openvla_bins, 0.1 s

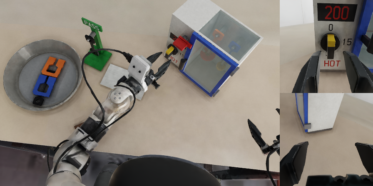R 309 62 586, -28 -69 66, 91 -42 -6, 70. L 67 -98 674, 70 -66 27, 71 65 -27, 30. Camera 681, 0 -35 -94

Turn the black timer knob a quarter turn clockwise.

128 128 128 128 128 128 221 130 126 128 129 128 128 82
